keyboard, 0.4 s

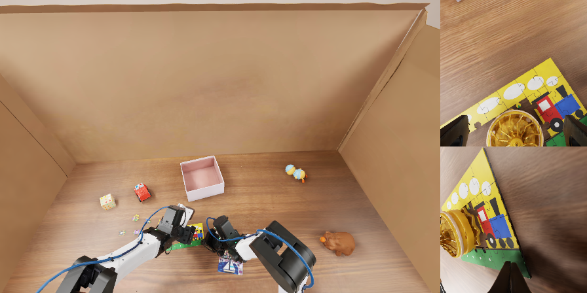R -80 892 301, -69 69 23, 64 73 -24, 1. L -155 850 344, 21 85 49, 93 0 -38, 71. Camera 909, -1 72 70, 100 1 0

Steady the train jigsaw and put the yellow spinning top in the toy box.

R> d1 f6 s1 x1 L> d1 f8 w1
